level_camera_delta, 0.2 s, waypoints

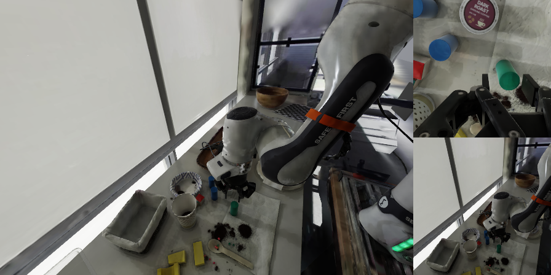R 70 487 322, -2 100 2, 94 2 -33, 45. Camera 579, -3 56 83, 100 6 0

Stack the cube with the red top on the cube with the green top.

R457477511498509498490
